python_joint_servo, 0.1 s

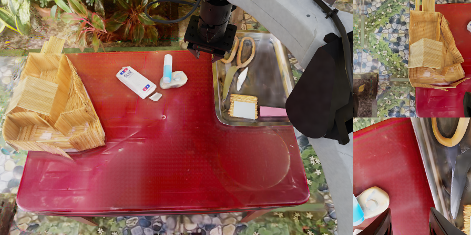R joints 28 143 139 -79 4 46, 452 -80 92, 13 0 -99, -31 -95 -4, 37. L joints 14 77 98 -83 6 12, 277 360 318, 47 1 -88, 1 -100 -1, 98. Camera 45 1 568, 45 -1 -89, -2 -100 0
right.servo_j([0.495, 2.494, 2.419, -1.379, 0.065, 0.806])
right.gripper.move(0.037)
left.servo_j([0.239, 1.348, 1.711, -1.455, 0.096, 0.204])
left.gripper.move(0.098)

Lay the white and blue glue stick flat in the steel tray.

right.servo_j([0.613, 2.597, 2.606, -1.359, 0.152, 0.744])
right.gripper.move(0.043)
